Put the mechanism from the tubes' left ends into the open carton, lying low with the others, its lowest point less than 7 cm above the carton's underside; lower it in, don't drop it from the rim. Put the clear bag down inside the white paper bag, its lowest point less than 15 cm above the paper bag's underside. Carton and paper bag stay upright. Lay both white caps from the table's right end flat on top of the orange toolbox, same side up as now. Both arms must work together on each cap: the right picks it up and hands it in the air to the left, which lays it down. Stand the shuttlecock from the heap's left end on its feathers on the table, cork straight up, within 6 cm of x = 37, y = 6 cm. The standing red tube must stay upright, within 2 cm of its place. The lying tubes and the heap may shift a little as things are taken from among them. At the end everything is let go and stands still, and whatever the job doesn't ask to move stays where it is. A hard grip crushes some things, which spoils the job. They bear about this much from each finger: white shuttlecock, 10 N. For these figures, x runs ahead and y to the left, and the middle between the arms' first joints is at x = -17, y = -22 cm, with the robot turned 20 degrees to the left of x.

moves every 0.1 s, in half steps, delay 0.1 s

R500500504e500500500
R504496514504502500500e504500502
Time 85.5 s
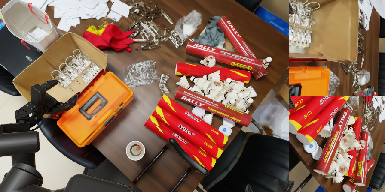C577 R615732222484556581598502519108e545714143 L420733314547557567582499443108e386723199

R508492530506502500500e508500506
R508490546508502502500e514500510
R510486560512504502500e518500514
R512486570514506504500e518500514
R512484580514506506500e524498518
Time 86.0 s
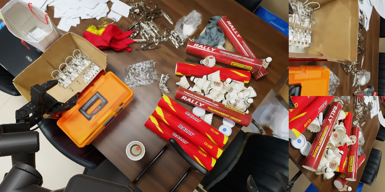C577 R618729234486548587599501515108e548714146 L420733314547557567582499443108e386723199

R510484588514508508500e526498520
R508486594514508508500e528496522
R506490594512508510500e530496524
R502494596510510512500e532494526
R498500596506512514500e532492526
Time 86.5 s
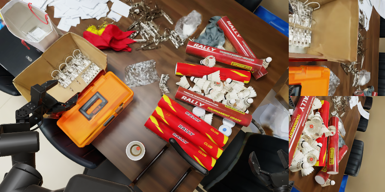C577 R622725258492536593600508505108e555713151 L420733314547557567582499443108e386723199

R492510594502510516500e534490528
R488518590498510516500e534490528
R484528582494512516500e534488528
R478538574488512516500e532486528
R474550564484512514500e534484528
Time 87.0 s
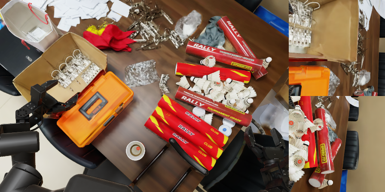C577 R619731279498539592597523492108e563710157 L420733314547557567582499443108e386723199

R470556554480510512500e532482528
R464566540476508512500e532482526
R464566528472508510500e530480526
R464572512468508506500e528480524
R466570500468506502500e526480522
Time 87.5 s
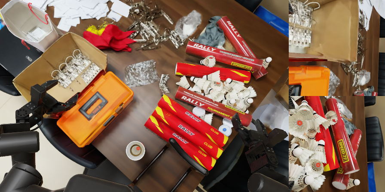C577 R611748288503559581593528476108e571705163 L420733314547557567582499443108e386723199

R468570486466506500500e524480518
R472568474466506498500e524478518
R474562466466502498500e522478516
R478558458466502496500e520480514
R486546456470502494500e518482512
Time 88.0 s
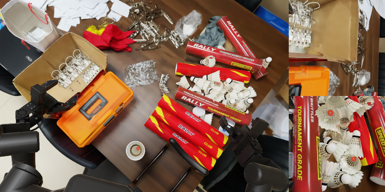C577 R604765280507581559592518464108e576700168 L420733314547557567582499443108e386723199

R488540452472500494500e514482510
R494534452474500492500e514484508
R496528458476500492500e512486508
R498522462480498494500e510488508
R500514470486498496500e508490506
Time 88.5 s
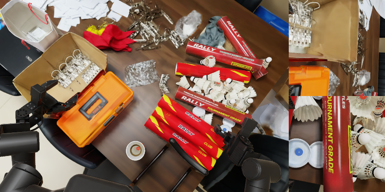C577 R602773269513591539592504461108e580697170 L420733314547557567582499443108e386723199

R502508478490500496500e506492502
R502506486492500496500e504496504
R500502494e502498502
hold
hold
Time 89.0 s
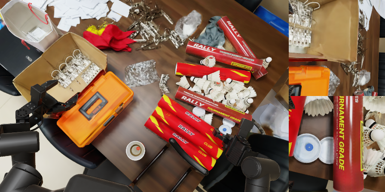C577 R603775265515593534592500461108e581695171 L420733314547557567582499443108e386723199

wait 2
L508502502e502502504
L528506512500504494500e506506514
L558510524498508488500e514512530
L590514534498514486500e520516548
L624514538498518482500e526518560
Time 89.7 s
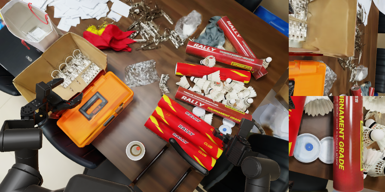C577 R603774265515593534592500461108e581695171 L430735318554555564579493439108e389725205

L652514540498522480500e534518570
L676510535498526480500e538516584
L696504527496530482500e542510594
L708500513496534486500e546502602
L712498501498536492500e550494606
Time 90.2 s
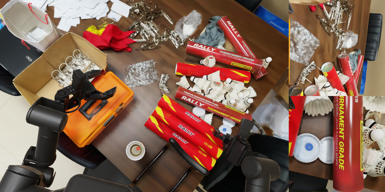C577 R603774265515593534592500461108e581695171 L475738326575547547561479424108e398727225

L708502485498536498500e550484608
L696508475500534504500e548474608
L674520467502532512500e548466604
L646536468504528518500e546458600
L616546474506524524500e542450594
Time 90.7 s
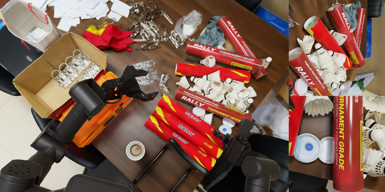C577 R603774265515593534592500461108e581695171 L522743319582551524538481410108e410721251

L582558486508518530500e538444588
L550562506512512532500e534442580
L522564524514508532500e530442568
L498560540514504532500e524442560
L480550554516500530500e520444552
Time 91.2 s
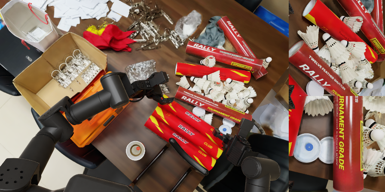C577 R603774265515593534592500461108e581695171 L534759320568570521532498405108e419708269

L470540560516496526500e516452542
L468530556514494522500e512460532
L472518546510496516500e510470522
L482508530506498508500e504482514
L492502514e502492506
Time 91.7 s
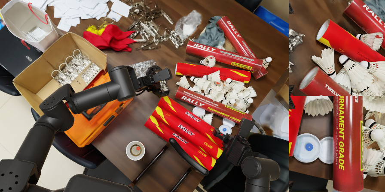C577 R603774265515593534592500461108e581695171 L528766332555577531534513407108e422699277

L498500504
hold
hold
hold
L518522508500504500477
L536546514496510500477
